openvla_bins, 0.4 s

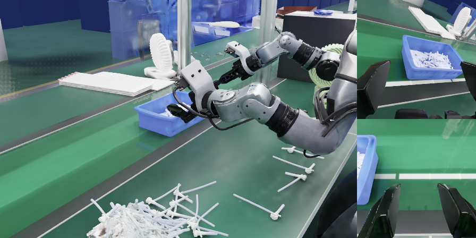R 147 -124 1142, -66 37 65, 58 -29 76, 42. L 14 -50 855, -52 -15 84, 76 -54 37, 82. Camera 420, 0 -92 -39

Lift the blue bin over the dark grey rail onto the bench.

128 128 128 128 128 128 136 109 131 168 83 120 112 255
